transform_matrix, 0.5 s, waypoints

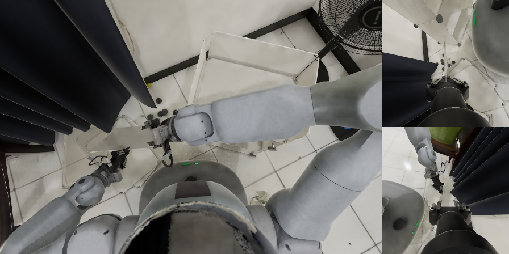R 282 165 548, 9 59 -80, 90 31 32, 50. L 274 298 315, 60 -20 -77, -80 -15 -58, 5. Camera 136 5 1243, 24 -1 -97, -4 -100 0
right matrix: -0.436 0.896 0.087 0.282 0.748 0.307 0.588 0.165 0.500 0.322 -0.804 0.548; gripper: 0.050
left matrix: 0.002 -0.798 0.603 0.274 -0.968 -0.154 -0.201 0.298 0.253 -0.583 -0.772 0.315; gripper: 0.005

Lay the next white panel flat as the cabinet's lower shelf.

right matrix: -0.436 0.896 0.087 0.282 0.747 0.306 0.590 0.164 0.502 0.322 -0.803 0.548
left matrix: 0.157 -0.865 0.477 0.268 -0.896 -0.328 -0.299 0.340 0.415 -0.380 -0.827 0.424; gripper: 0.000
